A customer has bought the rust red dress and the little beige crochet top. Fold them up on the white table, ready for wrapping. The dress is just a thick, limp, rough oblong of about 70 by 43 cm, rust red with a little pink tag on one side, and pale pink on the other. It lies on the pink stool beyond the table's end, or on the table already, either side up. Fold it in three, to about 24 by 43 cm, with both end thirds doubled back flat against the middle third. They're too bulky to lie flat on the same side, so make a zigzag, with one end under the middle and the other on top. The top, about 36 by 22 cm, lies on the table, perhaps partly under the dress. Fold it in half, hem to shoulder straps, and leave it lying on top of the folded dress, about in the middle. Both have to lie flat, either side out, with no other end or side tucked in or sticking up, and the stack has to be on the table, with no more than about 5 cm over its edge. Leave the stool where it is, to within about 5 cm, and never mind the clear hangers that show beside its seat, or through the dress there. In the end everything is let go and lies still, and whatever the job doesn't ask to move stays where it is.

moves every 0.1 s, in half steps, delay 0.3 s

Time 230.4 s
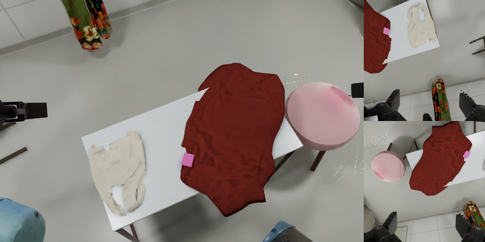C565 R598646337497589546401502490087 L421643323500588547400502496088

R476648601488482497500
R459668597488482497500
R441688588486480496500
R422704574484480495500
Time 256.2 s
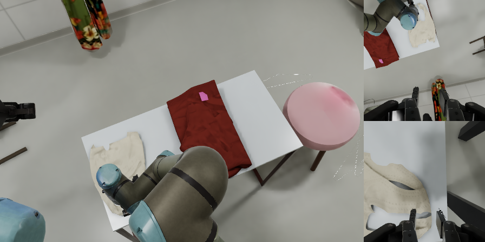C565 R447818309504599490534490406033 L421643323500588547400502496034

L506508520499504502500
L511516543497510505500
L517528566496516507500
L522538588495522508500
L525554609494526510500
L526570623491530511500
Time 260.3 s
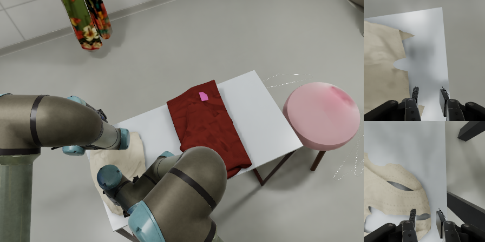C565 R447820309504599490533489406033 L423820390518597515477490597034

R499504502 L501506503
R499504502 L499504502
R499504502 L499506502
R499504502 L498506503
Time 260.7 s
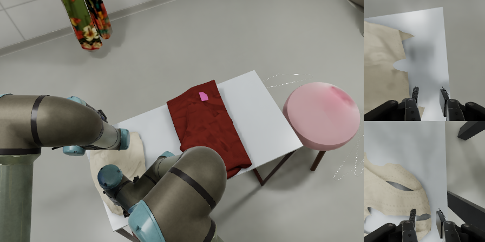C565 R447821309503599490533489406033 L423821390518597515477490597034

R499504502 L500506504
R499502502 L501502503
R498504503 L500504500
R498504503 L500504500
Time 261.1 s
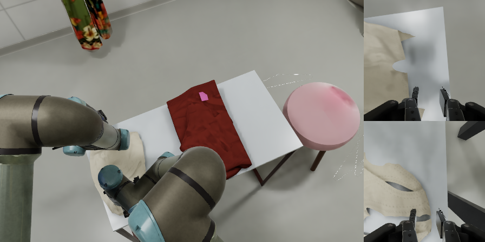C565 R447821308503599490533489406033 L422822390518597515477489597034

R498504503 L499506502
R499504502 L500504504
R499504502 L500506504
R499504502 L499506502
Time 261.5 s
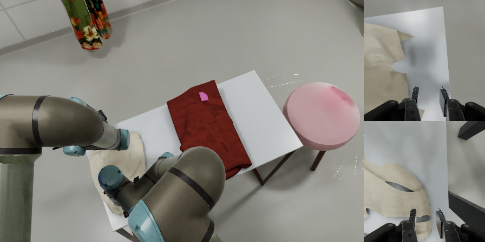C565 R447822309503599490533489406033 L422822390518597515477490597034

R499504502 L499506502
hold
R499502502 L501504503
R498502503 L499504502
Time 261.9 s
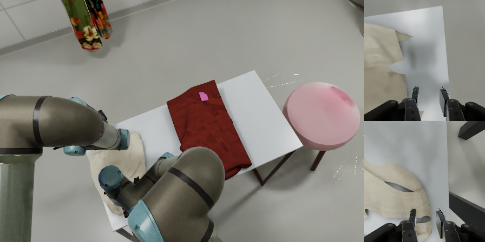C565 R447823308503599490533489406033 L422823390518597515477490597034

R498504503 L499506502
R499506502 L499504502
R500506500 L499506502
R500504500 L501506503
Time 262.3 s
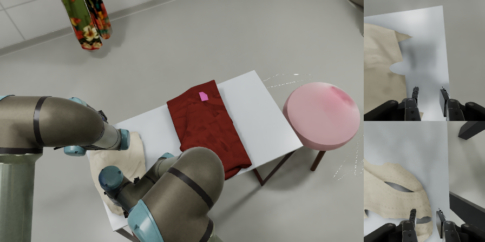C565 R447824309503599490533489406033 L422824391518597515477490597034

R499504502 L500506504
L499504502
R499504502 L499504502
R500504500 L500504500
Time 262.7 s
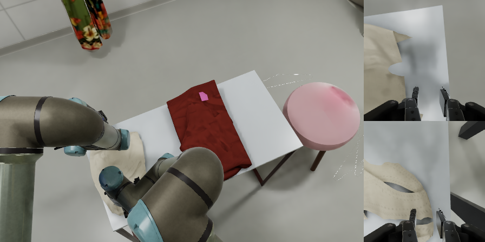C565 R447825309503599490533489406033 L422825391518597515477490597034

R500504500 L499506502
R500504500 L500504504
R499504502 L499506502
R499506502 L499506502
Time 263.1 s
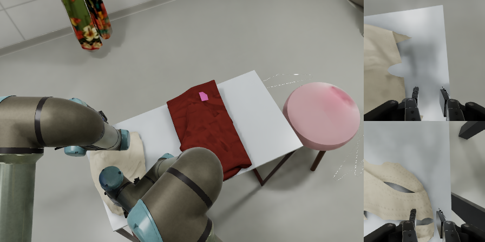C565 R447825309503599490533489406033 L422826391518597515477490597034

R500506500 L499506502
R500506500 L501506503
R500504500 L500506500
R500504500 L500506500
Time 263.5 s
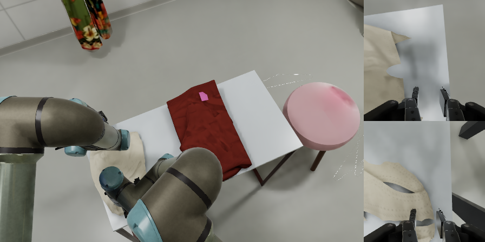C565 R447826309503599490533489406033 L422827391518597515477490597034

R500504500 L501504503
R500504500 L501504503
R499504502 L501504503
R499504502 L500504500
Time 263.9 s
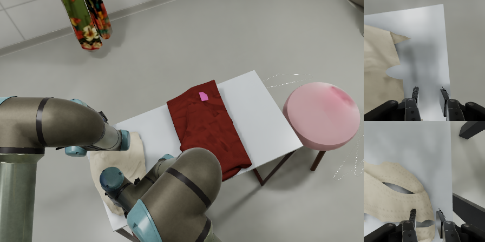C565 R447827309503599490533489406033 L422828391518597515477490597034

R499506502 L500504500
R500506500 L500506500
L500504500
R500502500 L501504503
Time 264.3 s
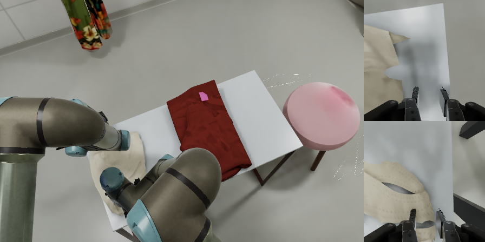C565 R447828309503599490533489406033 L422828391518597515477490597034

R499504502 L501504503
R499506502 L501506503
R500506500 L500506500
L500504500
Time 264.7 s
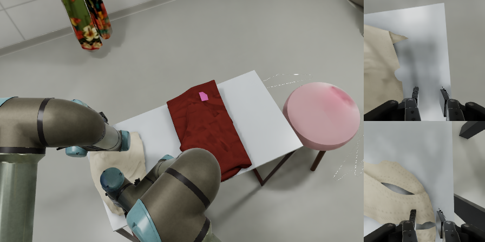C565 R447829309503599490533489406033 L422829391518597515477490597034

L500500500
hold
hold
hold
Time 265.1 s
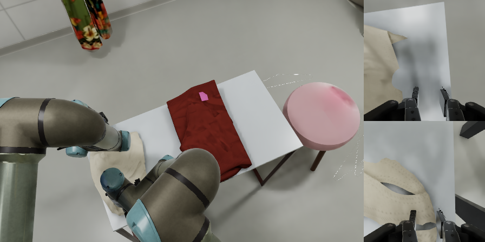C565 R447829309503599490533489406033 L422830391518597515477489597034

R500502500
R500504500
R500506500
hold
R499502502
R499504502
R499504502
hold
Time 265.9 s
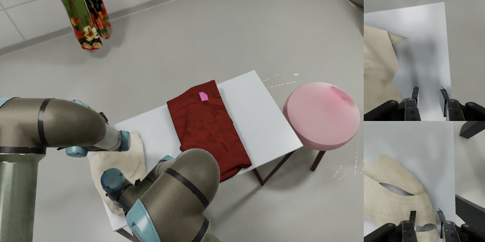C565 R447830309503599490533489406033 L422830391518597515477490597034

hold
hold
hold
hold
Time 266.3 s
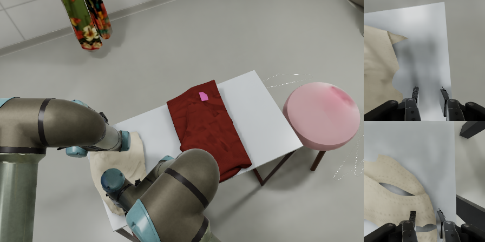C565 R447831309503599490533489406033 L422830391518597515477490597034

R500500500500500500466 L500500500500500500466
R501500498500500500466 L500500500500500500466
R501500498500500500467 L500500500500500500466
R501500498500500500481 L500500500500500500483
R501500498500500500488 L500502500500500500490
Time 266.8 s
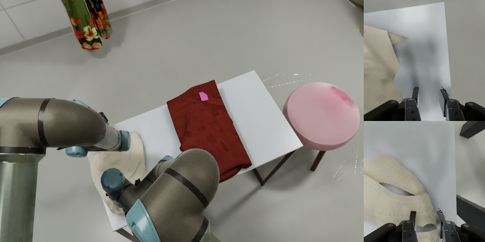C565 R447831309503599490533489406026 L422830391518597515477490597025

R501500498500500500488 L500502500500500500490
R501500498500500500488 L500502500500500500490
hold
hold
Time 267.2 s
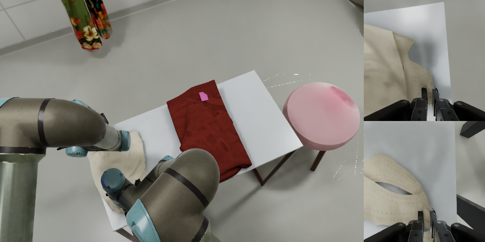C565 R447831309503599490533490406012 L422830392518597515477489597010

hold
hold
hold
hold
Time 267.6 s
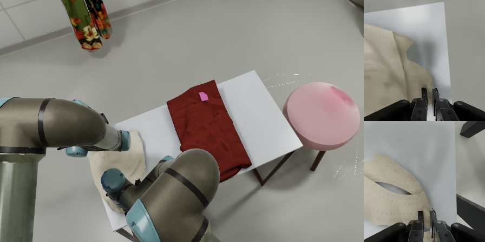C565 R447831309503599490533490406012 L422830392518597515477490597010

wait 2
R499456521507500500490 L504458479492500497490
R496412543515500502490 L505416458485500498490
R495376563520498506490 L516382446479500496490
R494374572523498508490 L521388445475500494490
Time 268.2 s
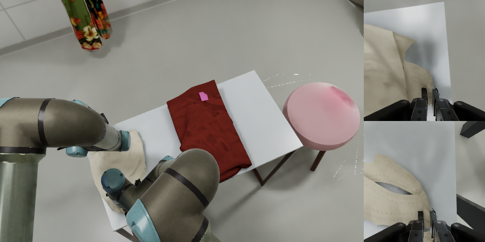C565 R447830309503599490533490406012 L422829391518597514477490597010

R500374585527500510490 L537394443471498493490
R509380575527500510490 L542386460474498493491
R526388571525498509490 L557388482475498494491
R540394568523496508490 L564394496478498493491
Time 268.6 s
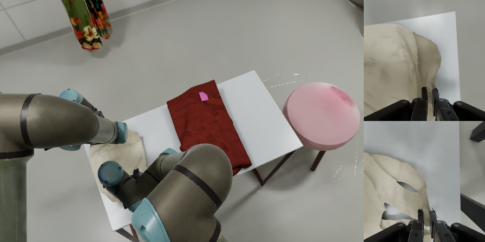C565 R447811319500600502534502406011 L424811383521598502476503597009

R563404564517496506490 L579404522483498496491
R577412561513496506490 L583410537488496497491
R588416559511498505490 L592416549490496496491
R588418559511498505490 L591418551490496496491
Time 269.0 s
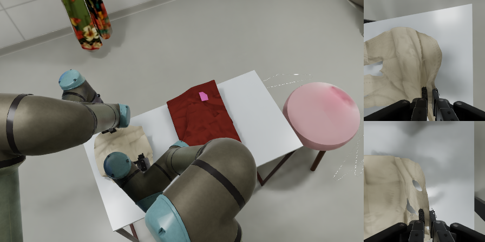C565 R453792331495598517535518408010 L434791379524596487475519595009

R566442545507498504490 L571444538494498498491
R543468530 L545468526
R524488518 L526486514
R524486518503500502490 L528486516
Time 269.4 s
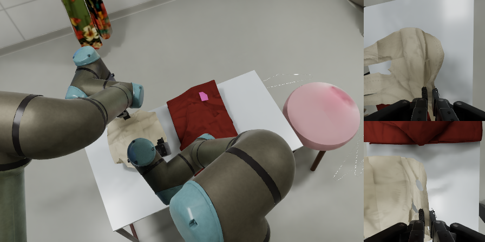C565 R468777342492597523535525410010 L450777387527595481474526593009

R524486518 L529488514
R525486516 L529490514
R527486517 L529490514
R523486517502498501490 L527492510
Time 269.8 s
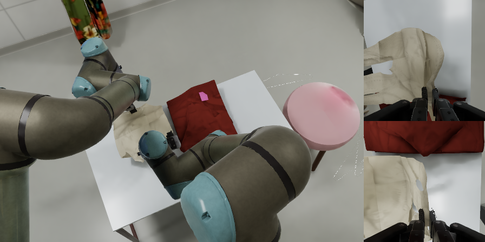C565 R474774345491597524536526410010 L455774391527595481473526593009

R523490517 L527494513
R524492518 L527496513
R529494518 L531498515
R528494520 L531498515
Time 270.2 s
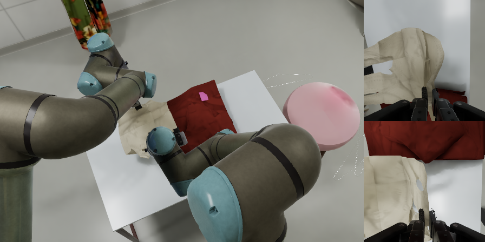C565 R479773348490596525536527411010 L460772394527595481473526593009

R526496519 L531500515501498498491
R526496519 L531500515
R527496517 L531500515502500501491
R527494517502500501490 L531498515
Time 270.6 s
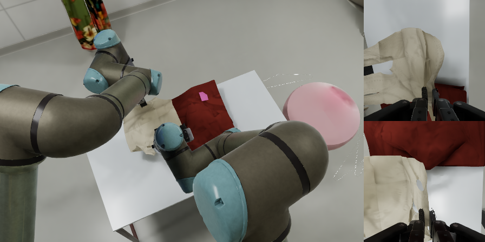C565 R484772351490596525536527411010 L465772397527595481473526593009

R517494514 L521498508
R517494514 L521500508
R521496516 L523500512503498499491
R529496518 L531500515
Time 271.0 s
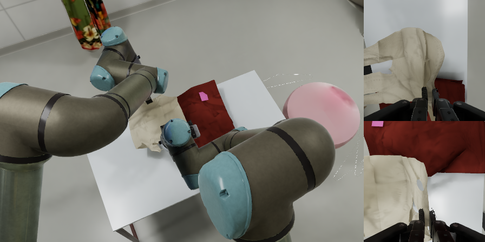C565 R489772354490596525536527411010 L471771400526595482473525593009

R527496517502498501490 L531498515
R527496517 L531500515
R526496519 L531500515
R528496520 L531500515
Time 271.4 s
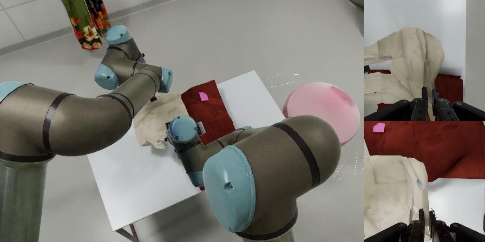C565 R493772356490596525536527411010 L474771402527595484472524593009

R526494519 L529500514502500501491
R517494514 L521500508
R517494514 L521500508
R522496514 L523498512
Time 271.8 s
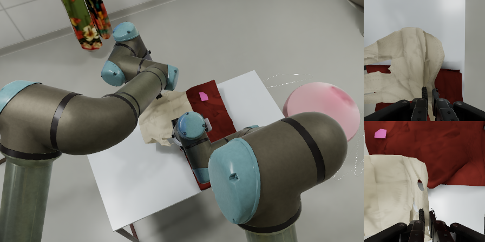C565 R499772360490596526537528411010 L480771405527595484472523593009

R529496518502500501490 L531500515
R529496518 L531500515
R526496519 L531500515502500501491
R526496519 L531498515
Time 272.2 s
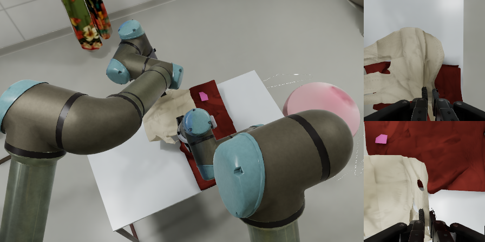C565 R502772362490596526537528411010 L483771407526595485472523593009

R526496519 L529500514
R529496518503500499490 L531500515
R520494513 L521500508
R519494515 L522500510
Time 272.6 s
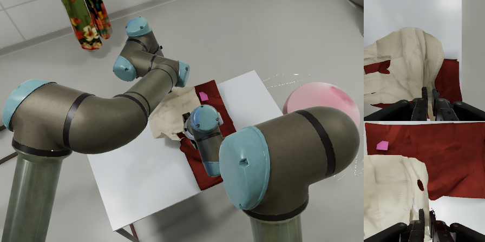C565 R507772365489596526537528411010 L489771410526596486472522594009

R521496516 L522500510502500501491
R529496518 L531500515
R527496517502498501490 L529500514
R529496518 L530500517
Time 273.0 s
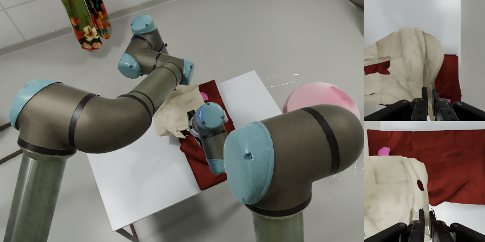C565 R512772367490596527537529412010 L493771413526596486472521594009

R526496519 L529500514502500501491
R528496520 L531500515
R526496519 L531500515
R519496515 L521500511
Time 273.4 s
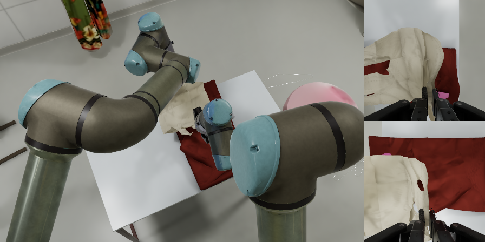C565 R517772370489596527537529412010 L498771416525596487472520594009

R519500512 L522500507
R520504513 L525500506502500501491
R528508516503500502490 L533502512
R526510514 L533502512
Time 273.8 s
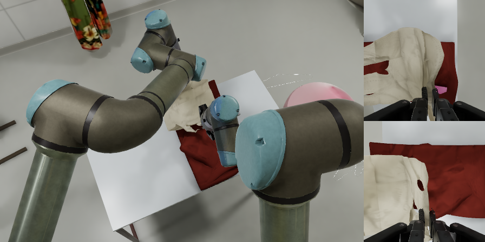C565 R521772373489596527537529412010 L502770418525596488472519594009

R527508513 L533502512503498499491
R526508514 L531502510
R523506512 L527502510
R515516507 L518504502
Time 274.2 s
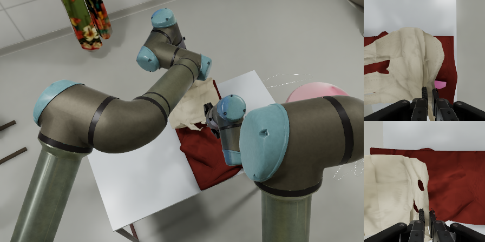C565 R526773375489595528537530412009 L507771421525596489471518594009

R509524501502500501490 L512504493502500501491
R508532495503500502490 L508506491
R510530495 L510502492503500502491
R509530494 L509496494504502500491
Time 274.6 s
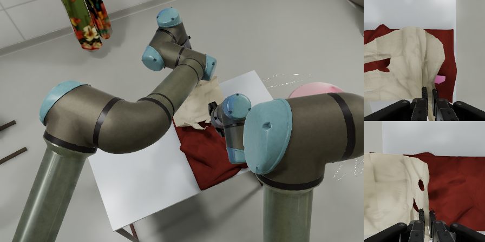C565 R530775377489595529537531412010 L511771422525596490471517594009

R509530496502500501490 L510498492506502502491
R508530495 L509498494
R506530494503500502490 L509498494
R504530493 L505496492502500501491
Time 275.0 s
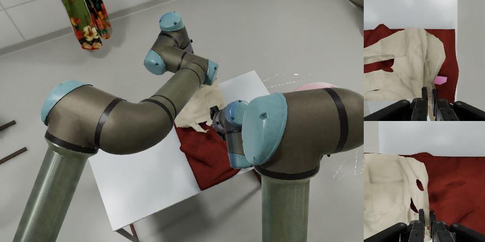C565 R531781376488595530537532413009 L512773420524597492471515595009

R503532492503500502490 L506496490504500500491
R504532493 L506496490
R503532492504498500490 L508496491
R504530493 L508496491502500501491
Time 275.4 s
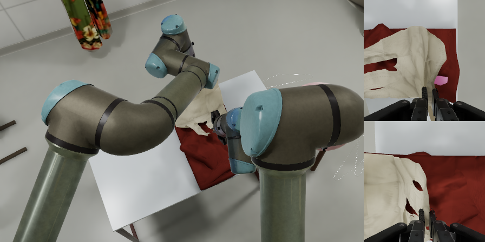C565 R532787375487594531536534413009 L513773419523597494471513595009

R503530492 L506496490503500502491
R503532492502500501490 L506496490
R500522496 L504496493
R501520498 L508490488504500500491
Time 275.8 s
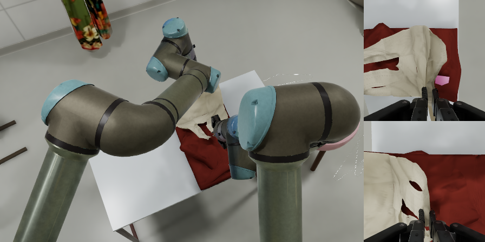C565 R533793373487593533537536414009 L514774417523597495471511595009

R501520498503500502490 L510484480507500500491
R502528497 L514478474509500501491
R502526497505500503490 L514478474508500503491
R502526497505500503490 L514478474508500503491
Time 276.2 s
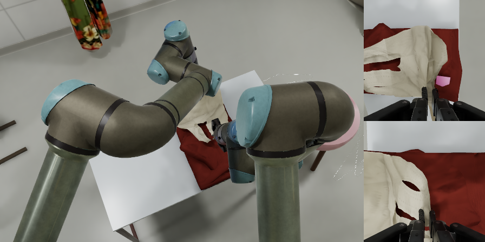C565 R533797372486593534537537414009 L515774416522598497471509595009

R501526498506500502490 L514480474506500502491
R502526497 L513480475506500502491
R500518500 L512486477506500502491
R500510500 L512490477506500502491
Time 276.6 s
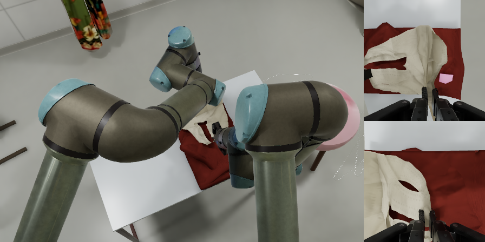C565 R534802371485592537536540416010 L517771411521598502471504596009

R499506502502500501490 L511494479506500502491
R499506502 L512492481
R499506502 L509494482506500502491
R501504503 L510494485
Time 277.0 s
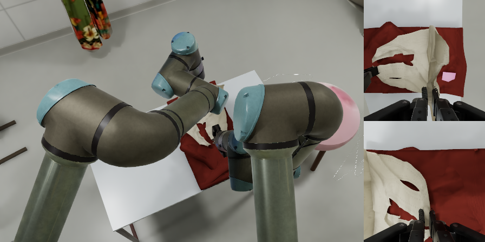C565 R534805371485591537536540416010 L519769407519598506471500596009

R500504500 L507494485
R499504502 L508492488503500499491
L508494488
R499502502 L508494488504500500491
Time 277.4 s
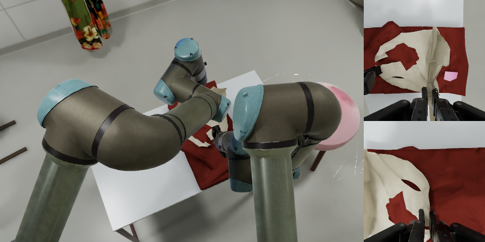C565 R534806371485591538536541416009 L520769404518598508471497596009

R499502502 L506494490
R499502502 L505494492
R499502502 L506494494503500499491
L504494493
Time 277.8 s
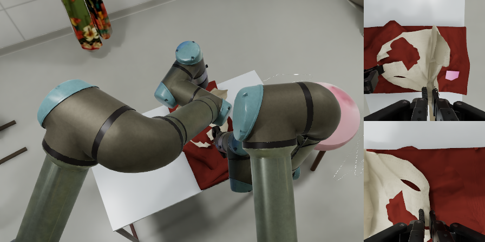C565 R534807371485591538536541416009 L521769402518598510471496595009

R499502502 L505494492
R499502502 L504494493502500501491
R500504500 L506494494
L505494496
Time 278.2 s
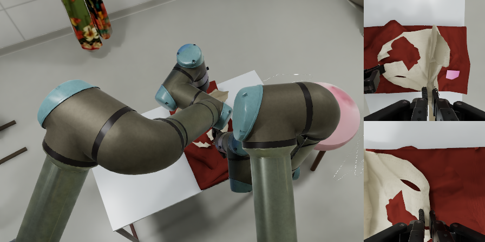C565 R534807371485591538536541416009 L521769400518598511470494595009

L506494494
L504494493503500499491
R500502500502500501490 L504494493
L503494495
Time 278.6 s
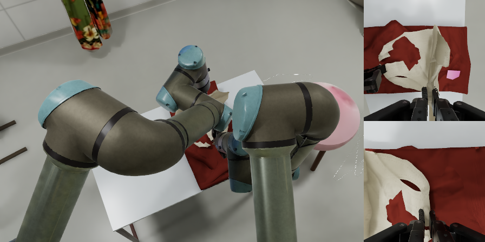C565 R534808371485591538536541416009 L522769400518598512470494595009

R500504500 L505494496
L504494493502500501491
L504494493
L503494495
